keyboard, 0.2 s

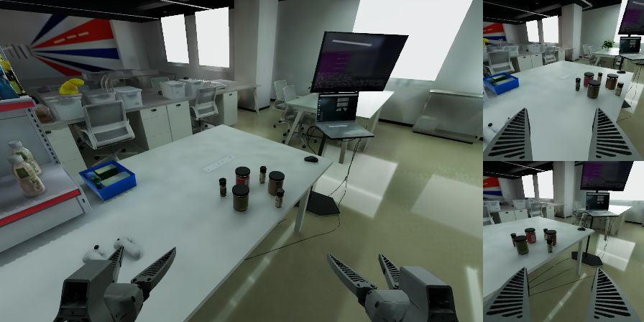R 293 452 303, 1 36 93, 100 -1 -1, 119. L -227 438 307, 1 33 94, 100 1 -1, 119. Base. Camera 716, 1 50 87, 100 -1 0

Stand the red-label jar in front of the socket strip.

L> x1 B 7 -7 0.6
